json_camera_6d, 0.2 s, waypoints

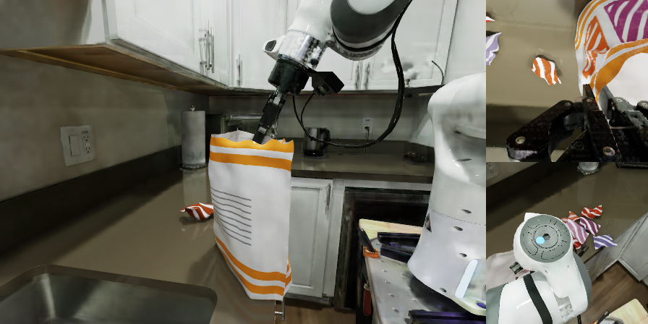R 35 -57 535, -43 87 25, -11 22 -97, 13. Camera 308, 1 -98 -21
{"arm": {"position": [0.035, -0.057, 0.535], "rotation": [0.896, 0.444, 0.002, -0.108, 0.223, -0.969], "gripper": 0.013}}

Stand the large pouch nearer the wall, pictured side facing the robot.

{"arm": {"position": [0.032, -0.072, 0.530], "rotation": [0.897, 0.441, -0.005, -0.109, 0.210, -0.972], "gripper": 0.000}}
